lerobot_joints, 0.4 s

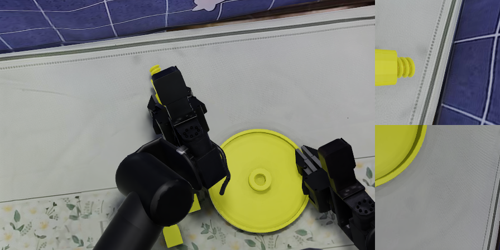R joints 43 -22 4 -134 -15 39 -4, 267 -204 30, 68 19 -71, 26 -97 0, 6. L joints -8 9 -43 -102 53 28 72, 421 24 48, 67 15 -73, 23 -97 2, 41. Camera 154 40 1087, 20 -4 -98, -19 -98 0
{"right_j1.pos": 43.3, "right_j2.pos": -21.8, "right_j3.pos": 4.0, "right_j4.pos": -134.3, "right_j5.pos": -15.0, "right_j6.pos": 38.6, "right_j7.pos": -4.1, "right_grip.pos": 6, "left_j1.pos": -8.0, "left_j2.pos": 9.4, "left_j3.pos": -42.9, "left_j4.pos": -101.5, "left_j5.pos": 52.8, "left_j6.pos": 28.4, "left_j7.pos": 71.7, "left_grip.pos": 38}

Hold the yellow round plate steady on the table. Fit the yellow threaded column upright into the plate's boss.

{"right_j1.pos": 43.3, "right_j2.pos": -21.8, "right_j3.pos": 4.0, "right_j4.pos": -134.3, "right_j5.pos": -15.0, "right_j6.pos": 38.6, "right_j7.pos": -4.1, "right_grip.pos": 0, "left_j1.pos": -5.7, "left_j2.pos": 10.0, "left_j3.pos": -36.1, "left_j4.pos": -113.6, "left_j5.pos": 76.1, "left_j6.pos": 31.3, "left_j7.pos": 78.0, "left_grip.pos": 0}
